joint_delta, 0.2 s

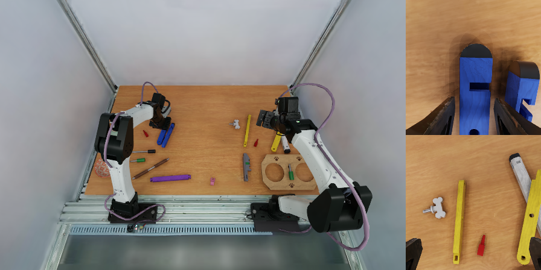R joints 5 72 60 -36 5 17, 355 -295 204, 66 -3 -75, -20 -97 -14, 92. L joints -11 120 82 -37 0 1, 436 215 24, 25 -6 -97, -21 -98 0, 37. Camera -107 4 858, 51 0 -86, 0 -100 0

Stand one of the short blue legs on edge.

L502500486513502507499
